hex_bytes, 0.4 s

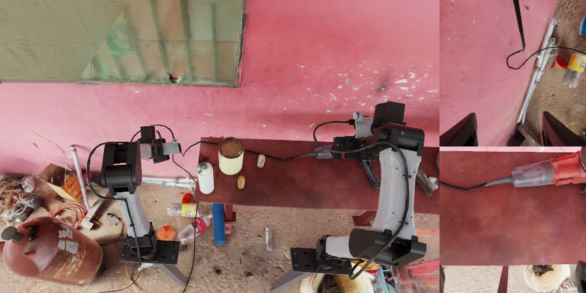R 410 658 437, 1 89 46, 100 1 -2, 98. L -261 961 646, 17 81 56, 24 52 -82, 49. Camera 959, -1 82 57, 100 1 0

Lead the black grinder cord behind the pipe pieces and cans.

8008008008008008000008027FB7F77FA8027F57F0
